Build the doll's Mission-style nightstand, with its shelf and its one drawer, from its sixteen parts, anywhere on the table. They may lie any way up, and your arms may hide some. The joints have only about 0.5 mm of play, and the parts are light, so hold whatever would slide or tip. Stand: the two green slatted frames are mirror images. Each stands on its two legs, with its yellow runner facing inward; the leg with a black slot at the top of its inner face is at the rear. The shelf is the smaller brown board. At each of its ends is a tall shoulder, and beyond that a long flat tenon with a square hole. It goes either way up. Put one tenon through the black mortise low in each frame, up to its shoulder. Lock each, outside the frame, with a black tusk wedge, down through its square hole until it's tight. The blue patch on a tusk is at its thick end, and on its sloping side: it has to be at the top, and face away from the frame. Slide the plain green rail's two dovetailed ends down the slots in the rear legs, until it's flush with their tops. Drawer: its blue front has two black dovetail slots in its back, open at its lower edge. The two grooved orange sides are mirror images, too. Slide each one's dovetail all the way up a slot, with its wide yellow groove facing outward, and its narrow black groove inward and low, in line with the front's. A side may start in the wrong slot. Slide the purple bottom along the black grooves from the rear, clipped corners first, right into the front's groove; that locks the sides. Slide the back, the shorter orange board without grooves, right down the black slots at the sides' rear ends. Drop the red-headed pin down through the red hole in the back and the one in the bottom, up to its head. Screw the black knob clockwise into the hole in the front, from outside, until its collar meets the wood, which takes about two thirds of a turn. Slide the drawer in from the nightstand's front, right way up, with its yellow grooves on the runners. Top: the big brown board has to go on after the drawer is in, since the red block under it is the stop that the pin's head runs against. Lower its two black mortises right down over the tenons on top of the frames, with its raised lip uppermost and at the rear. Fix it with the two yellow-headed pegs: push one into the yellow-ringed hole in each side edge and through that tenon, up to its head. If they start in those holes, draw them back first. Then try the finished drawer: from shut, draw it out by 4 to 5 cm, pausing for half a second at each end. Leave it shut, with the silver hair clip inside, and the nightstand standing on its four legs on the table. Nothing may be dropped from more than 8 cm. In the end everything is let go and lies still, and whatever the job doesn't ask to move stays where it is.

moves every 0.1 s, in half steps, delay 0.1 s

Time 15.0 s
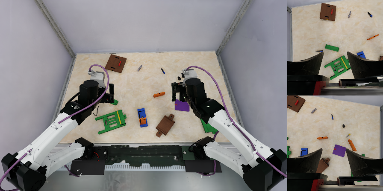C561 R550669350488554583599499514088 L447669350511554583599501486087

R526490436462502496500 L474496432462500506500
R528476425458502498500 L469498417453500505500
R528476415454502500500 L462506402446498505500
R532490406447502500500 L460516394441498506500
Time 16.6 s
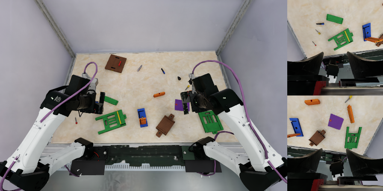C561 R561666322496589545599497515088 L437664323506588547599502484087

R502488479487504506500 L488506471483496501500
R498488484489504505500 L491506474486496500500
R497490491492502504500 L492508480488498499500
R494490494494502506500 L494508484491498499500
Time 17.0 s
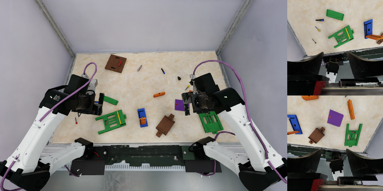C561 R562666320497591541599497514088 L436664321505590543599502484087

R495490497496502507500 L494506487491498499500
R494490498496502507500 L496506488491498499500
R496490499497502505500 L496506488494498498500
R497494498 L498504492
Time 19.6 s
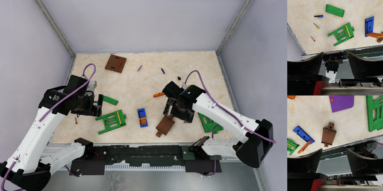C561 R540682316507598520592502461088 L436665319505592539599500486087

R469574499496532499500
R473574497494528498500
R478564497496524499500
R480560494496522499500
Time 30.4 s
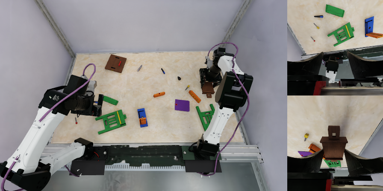C561 R602702376502599513600499496072 L436665319505592539599500486087

R507530526506492502490
R506532523506494502490
R504536522506494502490
R505538521506494502490
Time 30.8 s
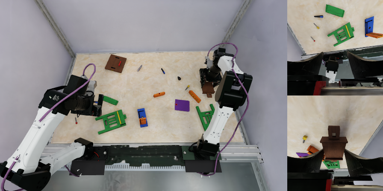C561 R603703378502599514600498497072 L436665319505592539599500486087

R505538518503494502490
R504536512502494501490
R502534508
R502530508
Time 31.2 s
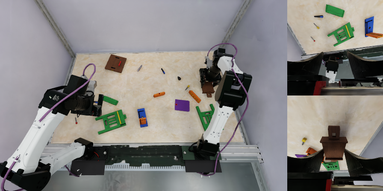C561 R603705379502599515600498497072 L436665319505592539599500486087

R502528508
R500528507
R499526504
R500520500
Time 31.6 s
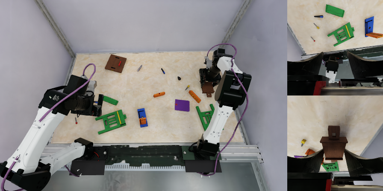C561 R604706380502599516600498499072 L436665319505592539599500486087

R498510499
hold
hold
hold
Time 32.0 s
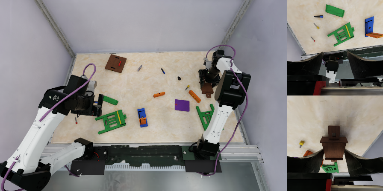C561 R604709380501599516600499500072 L436665319505592539599500486087

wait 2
R499504497
R501508496
R499512497
R501510498
R502508504
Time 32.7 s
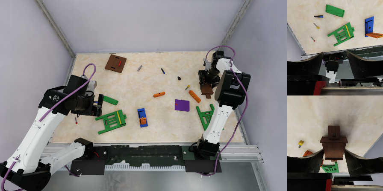C561 R603710379501599515600499500072 L436665319505592539599500486087

R502510504
R502508504
R502508501
R502506501
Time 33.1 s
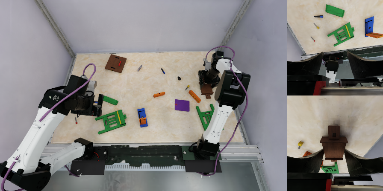C561 R604711380501599516600499500072 L436665319505592539599500486087

R502504501
hold
hold
hold
hold
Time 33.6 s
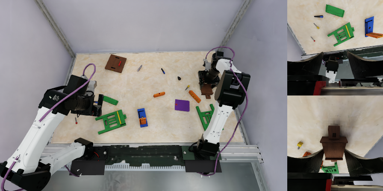C561 R604711380501599516600499500072 L436665319505592539599500486087

hold
R500500500502500501515
R500500500500500500515
R500490500500500500513
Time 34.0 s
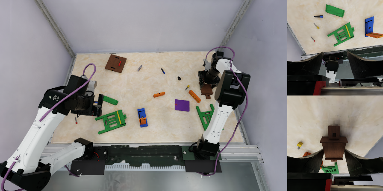C561 R604711380501599516600499500078 L436665319505592539599500486087

R498480499
R498466499
R498452499
R500438500
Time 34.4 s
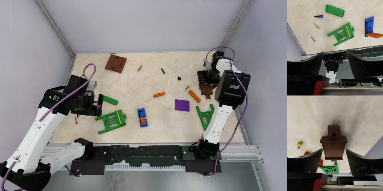C561 R604710380501599516600499499086 L436665319505592539599500486087

R498430499
R498442496
R497454493
R497464493
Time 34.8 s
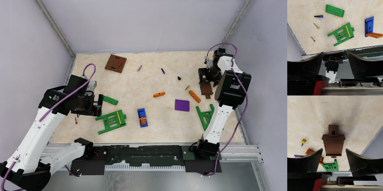C561 R604706380501599515600499499086 L436665319505592539599500486087

R498466496
R498466499
R500466500
R499468502
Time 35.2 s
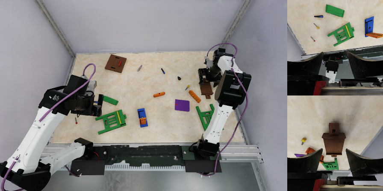C561 R604705379500599513600500499086 L436665319505592539599500486087

R501470503506500499500
R501474503506500499500
R499482504
R499492504
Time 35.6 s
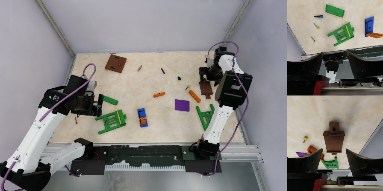C561 R604702379501599515600499499086 L436665319505592539599500486087

hold
R500508500
R500508500
R498508499
R498508499
R498508499
R500506500
R500506500
R500506500
R488488492500492500460
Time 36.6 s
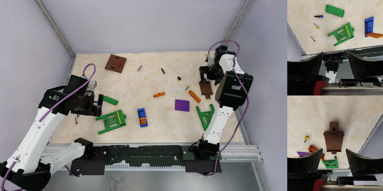C561 R604701380501599516600499499086 L436665319505592539599500486087

R477468484500486500460
R458460469500472500460
R442452454500462500480
R427460444498452499485
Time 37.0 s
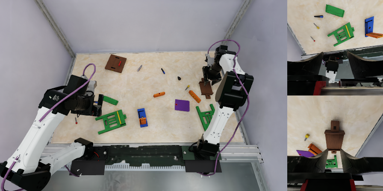C561 R602698378500599517600499505038 L436665319505592539599500486087

R422472443497448501494
R425492443497448501500
R434506444497450501500
R453508459497462501500
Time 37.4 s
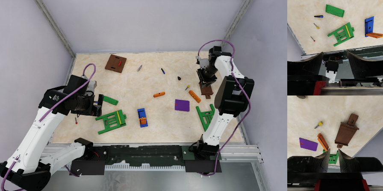C561 R591694370496599516596500528028 L436665319505592539599500486087

R462508474503468499500
R468510486504472501500
R467516481504474501500
R471510486504478501500
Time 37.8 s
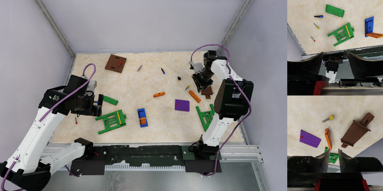C561 R586696365493599513591501542028 L436665319505592539599500486087

R478510493504484501500
R484510499504488501500
R485514497504490501500
R484518494503490499500
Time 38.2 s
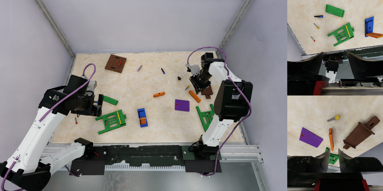C561 R583698363492599513587500548028 L436665319505592539599500486087

R484518492503490499500
R484516494504490501500
R488510497504492501500
R491504499504494501500
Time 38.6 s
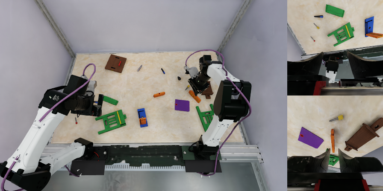C561 R582700362492599513586501551028 L436665319505592539599500486087

R490500501
R490500501
R489500498
R492498497
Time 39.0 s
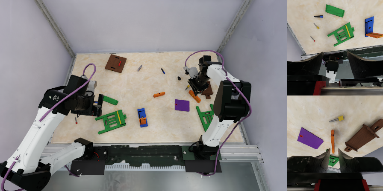C561 R582701362492599514586500552028 L436665319505592539599500486087

R496498499
hold
hold
hold
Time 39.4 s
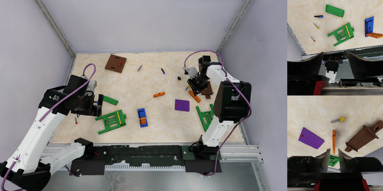C561 R581700362491599515585500553028 L436665319505592539599500486087

hold
R498514499
R498522499
R498528499
R499522502
R499522504
R499524504
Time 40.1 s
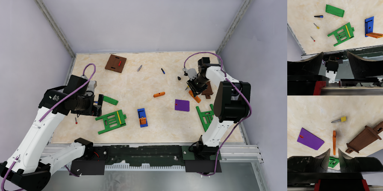C561 R581703362491598515585499553028 L436665319505592539599500486087

R499530502
R498532499
R498532499
R498530499
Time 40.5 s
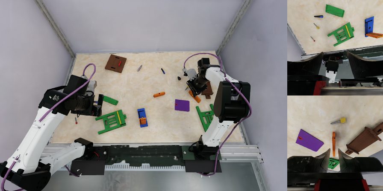C561 R581704362491598517585498553028 L436665319505592539599500486087

R498526499
R498524499493500500500
R499522497493500500500
R501522496493500500500
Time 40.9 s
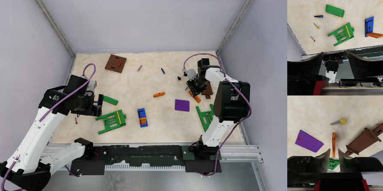C561 R581705363491598517585498553028 L436665319505592539599500486087

R499520497493500500500
R501510498
hold
R501496503
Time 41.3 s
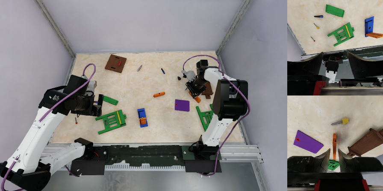C561 R581708362491599514585500553028 L436665319505592539599500486087

R501496503
R501496503
R501496503
R501496503
R501496503
R501496503
R501496503
R501496503
R501496503
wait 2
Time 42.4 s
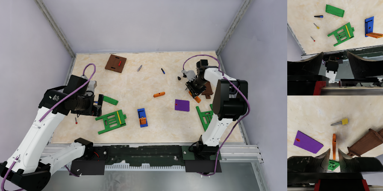C561 R581708363491599514585500553028 L436665319505592539599500486087

R499500497500500500472
R499500497500500500472
R501500496500500500482
R501500496500500500491
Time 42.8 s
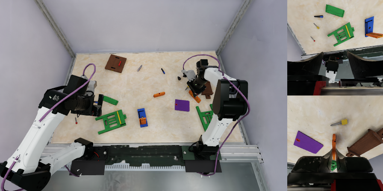C561 R581707363491599514585500553010 L436665319505592539599500486087

R501500496500500500491
R501500496500500500491
R501484496
R501466496
R501448496
R501432498
R501440503
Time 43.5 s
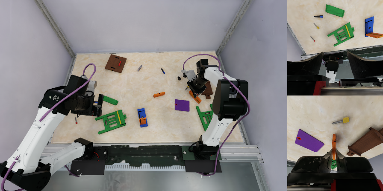C561 R581705362491599512585501553010 L436665319505592539599500486087

R501454503
R501474498
R501484498
R501484503
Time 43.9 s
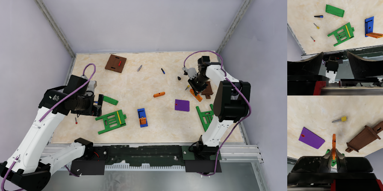C561 R581701362491599513585501553010 L436665319505592539599500486087

R501484506
R501484506
R501486506
R502490504
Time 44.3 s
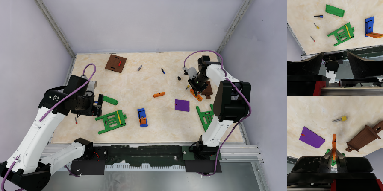C561 R581700362491599513585500553010 L436665319505592539599500486087

R501494503
hold
hold
hold
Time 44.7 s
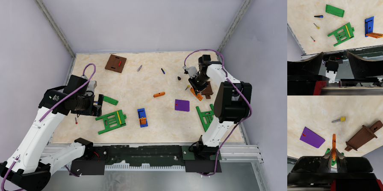C561 R581699362491599515585500553010 L436665319505592539599500486087

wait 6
R491480492499504509491 L514478497498506492460
R484456484501506517491 L527456496499510483460
R465436474504508529491 L544442498498516470460
R450422467507508541491 L558438500500522461477
